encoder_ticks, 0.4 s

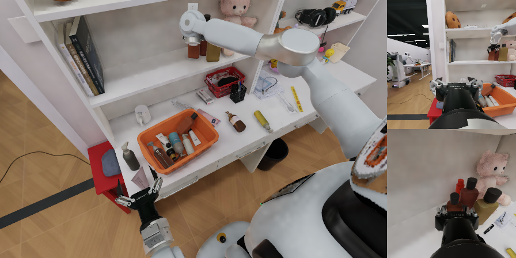R joints 37 82 -77 37 141 -17 66, 862 -261 447, 68 -48 -56, -58 -81 -1, 63. L joints 113 -79 -52 -144 -22 15 7, 408 274 332, 99 -9 -6, -9 -100 -1, 102. Camera 86 246 895, 51 -33 -79, -55 -84 0
2468,2980,1166,2464,3652,1851,2793,63,3331,1146,1454,414,1799,2222,2128,102

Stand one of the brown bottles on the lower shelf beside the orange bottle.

2461,2982,1165,2471,3648,1860,2791,22,3331,1146,1454,414,1799,2222,2128,102
